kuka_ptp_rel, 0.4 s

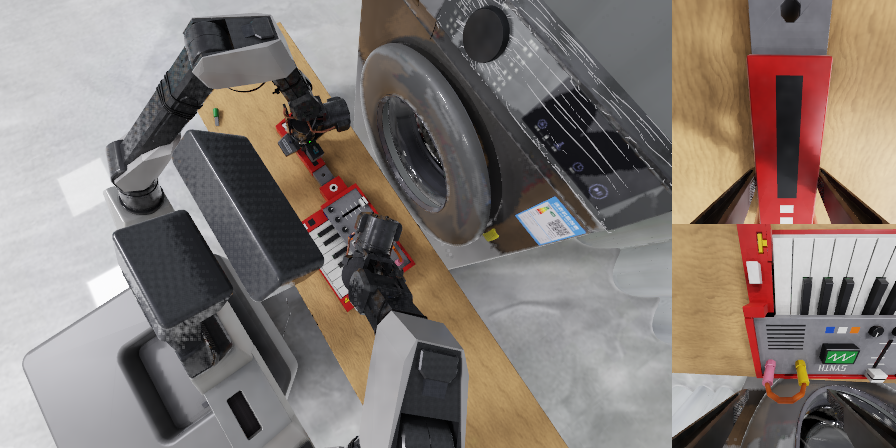R joints 49 109 -61 1 -35 -147, 335 -89 467, 48 1 -88, -2 100 0, 69. L joints -16 119 -67 19 19 75, 337 289 367, 0 26 -97, -100 -1 0, 43. Camera 186 -105 1167, 13 19 -97, 83 -56 0

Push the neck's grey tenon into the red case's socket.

R: GRIP(69.5)
L: PTP_REL {A1 -0.80, A2 0.39, A3 -0.71, A4 0.59, A5 0.24, A6 -0.80}
L: GRIP(28.9)
